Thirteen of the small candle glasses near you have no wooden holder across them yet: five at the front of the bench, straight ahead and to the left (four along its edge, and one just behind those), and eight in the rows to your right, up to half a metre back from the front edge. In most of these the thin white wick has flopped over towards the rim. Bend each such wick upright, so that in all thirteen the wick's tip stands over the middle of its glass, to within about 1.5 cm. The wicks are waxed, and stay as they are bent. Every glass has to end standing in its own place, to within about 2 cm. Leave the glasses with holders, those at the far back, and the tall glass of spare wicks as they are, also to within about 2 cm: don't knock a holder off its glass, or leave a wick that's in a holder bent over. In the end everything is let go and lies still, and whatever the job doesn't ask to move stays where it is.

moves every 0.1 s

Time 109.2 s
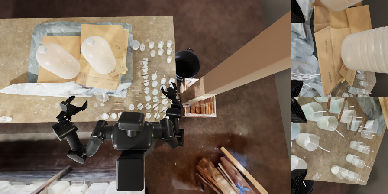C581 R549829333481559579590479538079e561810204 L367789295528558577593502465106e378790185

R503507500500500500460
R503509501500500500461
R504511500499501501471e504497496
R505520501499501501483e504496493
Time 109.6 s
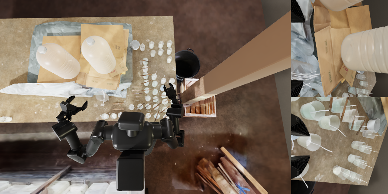C581 R550833333481559579590479537036e561809203 L367789295528558577593502465106e378790185

R508529501500500499494
R504529499
R499523498
R486507497
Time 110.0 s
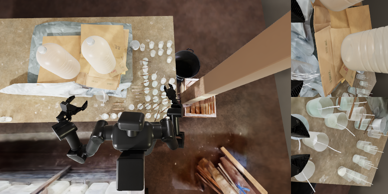C581 R552841334481559579590478538032e561808200 L367789295528558577593502465106e378790185

R474496494e501499498
R469492494e502498499
R473495494
R482499496
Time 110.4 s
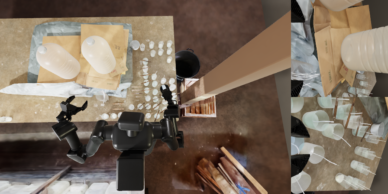C581 R541840331482559579590478537032e561808200 L367789295528558577593502465106e378790185

R489499498
R500478500
R506455501
R506461505e514501517
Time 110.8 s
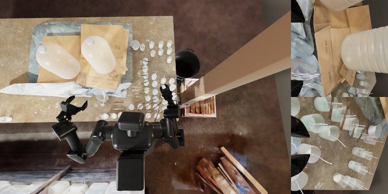C581 R541831331481560578590479538032e562809203 L367789295528558577593502465106e378790185

R502483505e508499508
R502499501
hold
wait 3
R505500504501504500500e494503502
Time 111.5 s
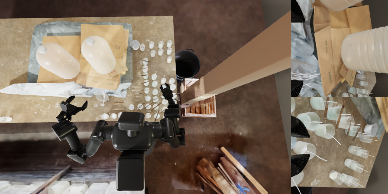C581 R542829331481559579590478537032e564808205 L367789295528558577593502465106e378790185

R517501515504512498500e482510507
R527501525506520497500e468516514
R527500527506523497500e461518520
R521497522506521497500e462515520
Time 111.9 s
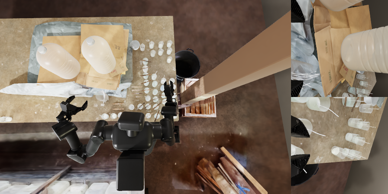C581 R554828341509552585595471508032e553814210 L367789295528558577593502465106e378790185

R510497514504513499500e473509514
R501500506502505500500e488504506
hold
hold
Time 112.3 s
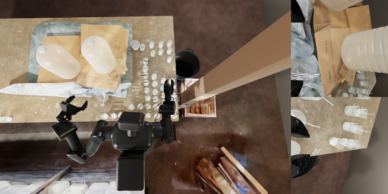C581 R556828343517550585595470499032e547816213 L367789295528558577593502465106e378790185

R498501499
hold
hold
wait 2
R504514499
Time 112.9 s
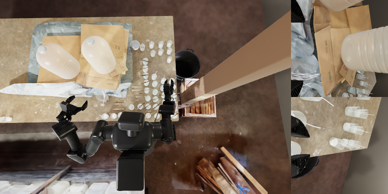C581 R555828343516549586595470499032e547816212 L367789295528558577593502465106e378790185

R509528498
R515540495e510493482
R511526496e516494490
R512516495
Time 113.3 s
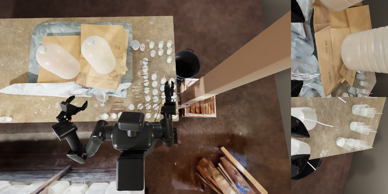C581 R559839343516550585596470499032e550814206 L367789295528558577593502465106e378790185

R511512497
R520507490e518492489
R525496486e524489487
R528490487
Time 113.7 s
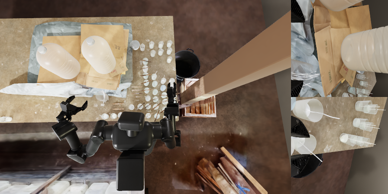C581 R566840339516550585596471499032e556811202 L367789295528558577593502465106e378790185

R521493490
R513498493
R508499496e513493496
R500478500e516497506
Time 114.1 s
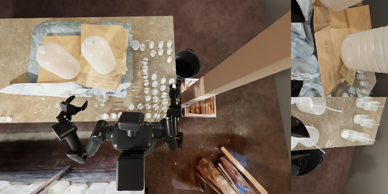C581 R570838336516551585596471499032e559809200 L367789295528558577593502465106e378790185

R497456503
R496461507
R499482505
hold
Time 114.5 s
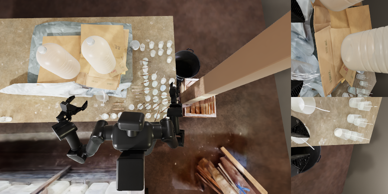C581 R569828337516550585595470499032e561810204 L367789295528558577593502465106e378790185

hold
R501500503e501501504
R502502510499498500500e499505513
R504503519498496500500e496509525
R505503527497496500500e494512535
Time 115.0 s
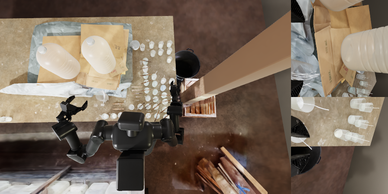C581 R570829342514552584595470504032e560811210 L367789295528558577593502465106e378790185

R503502531496496500500e493512543
R501499533496496501500e492510546
R499497532497496501500e491507545
R499495529497497502500e492504541
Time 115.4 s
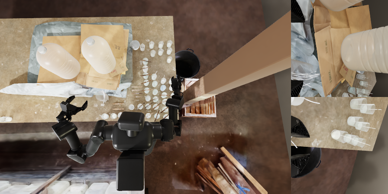C581 R571830353509557582595470511032e557815226 L367789295528558577593502465106e378790185

R498495522497498502500e494502534
R498494515e496500522
R498497507e498500510
hold
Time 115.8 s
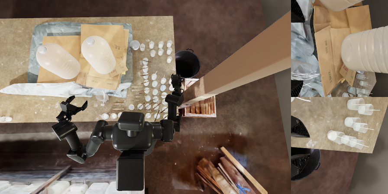C581 R570828358507559581595472512032e556816233 L367789295528558577593502465106e378790185

hold
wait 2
R504515500
R508529500
R511537497
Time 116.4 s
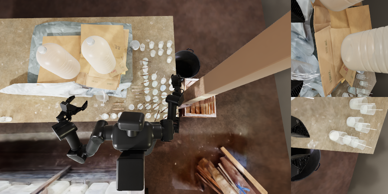C581 R572834359506558581595472513032e554816231 L367789295528558577593502465106e378790185

R506528495e504499487
R501519494e507498488
R490505489
R478497485
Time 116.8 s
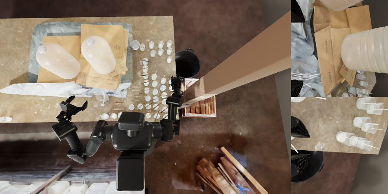C581 R570840356507559581595472512032e554816226 L367789295528558577593502465106e378790185

R475493486
R479496487e502499488
R487499491e507497491
R493500494
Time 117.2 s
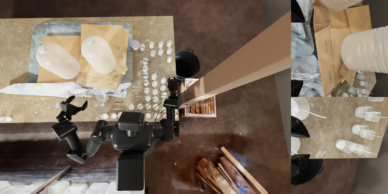C581 R563839352507559581595472512032e554816223 L367789295528558577593502465106e378790185

R501479500
R506458503
R505462507
R503483505
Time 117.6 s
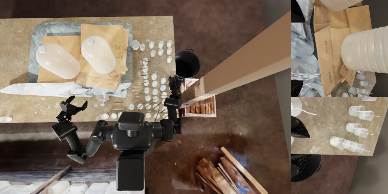C581 R564828352507559581595472512032e559815228 L367789295528558577593502465106e378790185

hold
hold
R488499508500495501500e504498506
R457498527501482502500e512495519
R425496543501469503500e521490534
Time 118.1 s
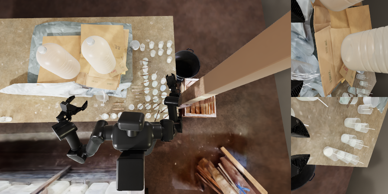C581 R552828359491558581592475529032e562813233 L367789295528558577593502465106e378790185

R411498542500462503500e526484543
R419499530499463502500e527480543
R441502516498470501500e523480535
R468502508498481500500e515485523
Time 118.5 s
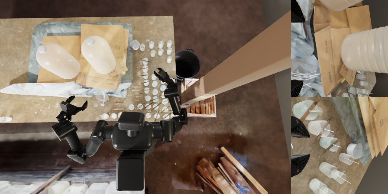C581 R523828368454559566570479568032e570807247 L367789295528558577593502465106e378790185

R490502504499492500500e507493510
R499500502
hold
hold
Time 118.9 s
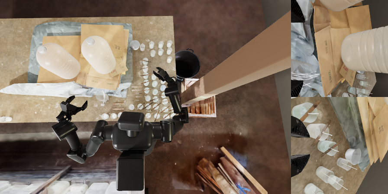C581 R522829369451559564567479571032e572806249 L367789295528558577593502465106e378790185

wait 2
R502514502
R505529504
R507540503
R505532501
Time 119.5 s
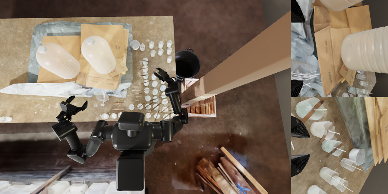C581 R523838371450559564567479571032e571807247 L367789295528558577593502465106e378790185

R502522499
R493506489
R485495478
R482491476
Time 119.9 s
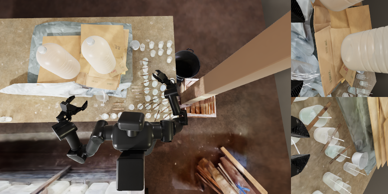C581 R521840367451559564567479571032e570808244 L367789295528558577593502465106e378790185

R485494479
R491498486
R495499492
R501480500
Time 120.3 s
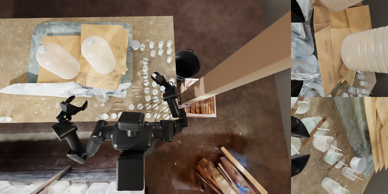C581 R517839361450559564567479571032e570809240 L367789295528558577593502465106e378790185

R504460505
R504464508
R502484505
hold
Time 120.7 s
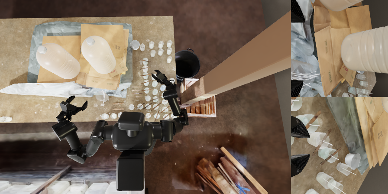C581 R518828362451559564567479571032e572807244 L367789295528558577593502465106e378790185

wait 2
R502500499500500499500e501500500
R509500499500497496500e504497501
R519500499499494491500e508494503
R529500499499493488500e511491506
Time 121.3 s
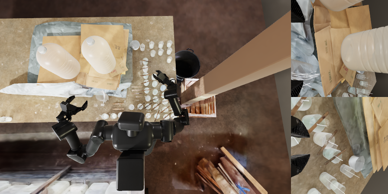C581 R522829361452564560561475575032e574806245 L367789295528558577593502465106e378790185

R534498498498493487500e513490506
R538500496496493486500e513489506
R537499495496494486500e512490506
R532498495496496489500e510491504
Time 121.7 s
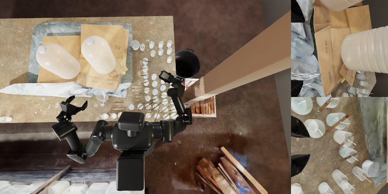C581 R536829358459576551547469583032e578802247 L367789295528558577593502465106e378790185

R520498497497498493500e506494503
R510498500500499497500e503497501
R502499501
hold
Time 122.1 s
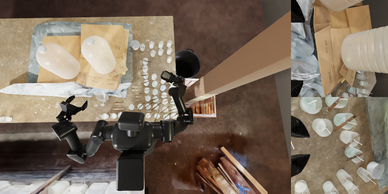C581 R539829358462578550545468584032e580801247 L367789295528558577593502465106e378790185

hold
hold
R504515504
R506529508
R505534506
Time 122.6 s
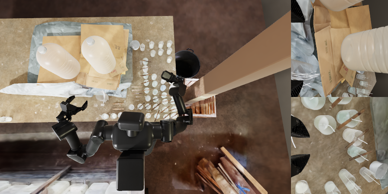C581 R541835360462577551545467583032e579802246 L367789295528558577593502465106e378790185

R503524502
R501517498
R499505485
R497496473
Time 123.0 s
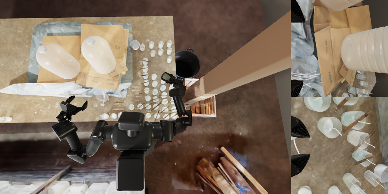C581 R541840357462578550545468583032e578803243 L367789295528558577593502465106e378790185

R496493471
R497496474
R499499483
R500500490
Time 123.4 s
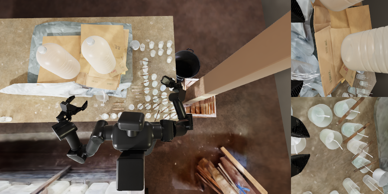C581 R540839348462578550545468584032e580803236 L367789295528558577593502465106e378790185

R501481500
R502461507
R501466509
R499486505
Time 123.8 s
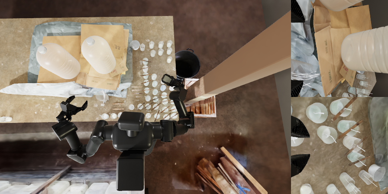C581 R541829350462578550545468583032e582801240 L367789295528558577593502465106e378790185

hold
hold
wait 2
R499498498500498497500e504497501
R497495491502490489500e514488500
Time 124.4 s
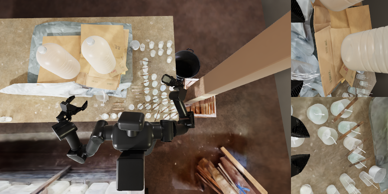C581 R541829349463579549541466585032e584799240 L367789295528558577593502465106e378790185

R494492482504480480500e526476498
R491495469504472473500e535465497
R491502458502468469500e537456497
R494508450499467468500e534452498
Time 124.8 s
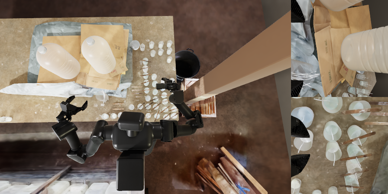C581 R538827336478588542491455589032e596786239 L367789295528558577593502465106e378790185

R498512448496469471500e528454498
R502512454496475477500e521461498
R503508469497484486500e513474498
R501504485498493494500e505489499
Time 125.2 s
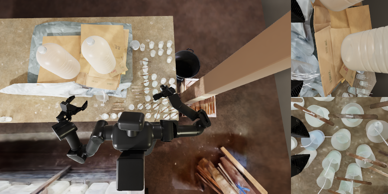C581 R539830322492594534454466582032e603773239 L367789295528558577593502465106e378790185

R500502496
hold
hold
hold
R497514504
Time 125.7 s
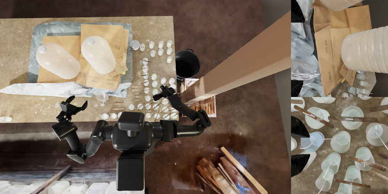C581 R539831321493594534453467582032e603773239 L367789295528558577593502465106e378790185

R493528507
R491536507
R490527506
R489519506
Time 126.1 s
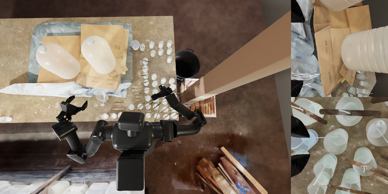C581 R536842324493594534453467582032e598782241 L367789295528558577593502465106e378790185

R480505505
R472497504
R471494505
R475496504
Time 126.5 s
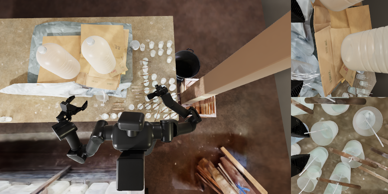C581 R527842326493594534453467582032e592789245 L367789295528558577593502465106e378790185

R485498503
R491499502
R501478500
R507457499
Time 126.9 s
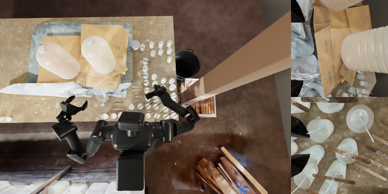C581 R524837325493594532453468582032e590791248 L367789295528558577593502465106e378790185

R506465504e511483510
R502486504e506489506
hold
hold
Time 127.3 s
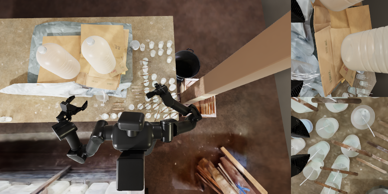C581 R525831326493594534453467582032e592787250 L367789295528558577593502465106e378790185

hold
hold
R488500490499496502500
R477500480497492504500
R478501480497492503500
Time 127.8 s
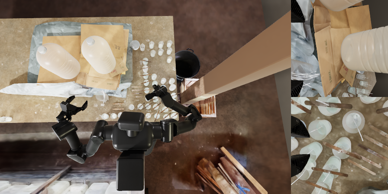C581 R520831322488594531449467580032e593787249 L367789295528558577593502465106e378790185

R478501481498493503500
R474501477497491504500e502496503
R477501479497492504500e503494504
R480499482498492503500
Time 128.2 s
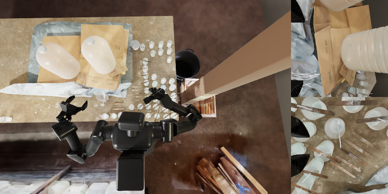C581 R512831314481595526443468575032e593786250 L367789295528558577593502465106e378790185

R475500479497491503500
R477500482498492503500
R476503482498492503500
R473506480497491504500e495504505
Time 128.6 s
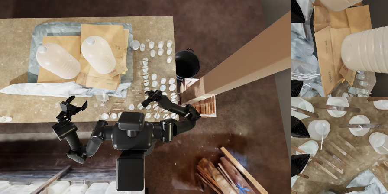C581 R502832306473594519435468569032e591789251 L367789295528558577593502465106e378790185

R475507481497492504500e496502505
R485517495499496502500
R489529505
R494528506
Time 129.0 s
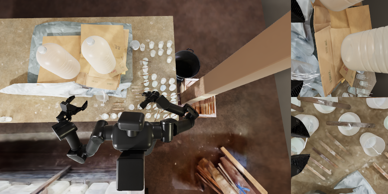C581 R496838304470594517433466566032e589790252 L367789295528558577593502465106e378790185

R497521501
R499516501
R511506494
R522496488
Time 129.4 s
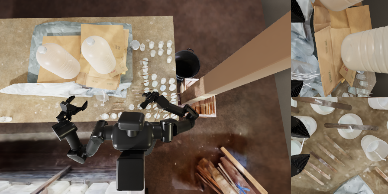C581 R498843303469594516433467566032e590790249 L367789295528558577593502465106e378790185

R525493487
R522495488
R514498492
R509500495
